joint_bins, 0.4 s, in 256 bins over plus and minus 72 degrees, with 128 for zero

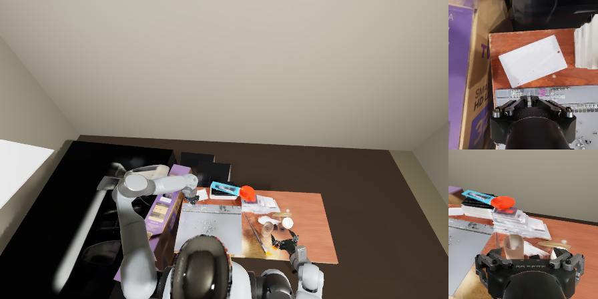R joints -120 72 71 134 20 -32 -37, 303 -344 169, 79 21 -58, 26 -97 0, 102. L joints -29 -61 108 -81 -161 33 -38, 495 178 23, 1 0 -100, -4 -100 0, 8. Camera -60 -46 1337, 62 3 -79, 6 -100 1

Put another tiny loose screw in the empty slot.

128 128 128 128 128 128 128 255 124 135 128 109 141 129 128 34
